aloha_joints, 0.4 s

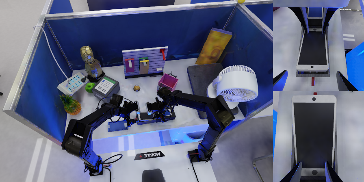R joints 30 101 60 -34 -27 -61, 267 -61 52, -3 51 -86, 100 7 0, 35. L joints -27 91 49 -19 40 51, 260 50 86, 3 -74 -67, -100 -5 0, 74. Camera -131 96 939, 56 -7 -83, -12 -99 0
[-0.465, 1.594, 0.860, -0.336, 0.694, 0.887, 0.84, 0.519, 1.759, 1.041, -0.587, -0.466, -1.058, 0.39]

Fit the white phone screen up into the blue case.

[-0.483, 1.615, 0.853, -0.292, 0.684, 0.869, 0.84, 0.519, 1.760, 1.041, -0.580, -0.452, -1.054, 0.39]
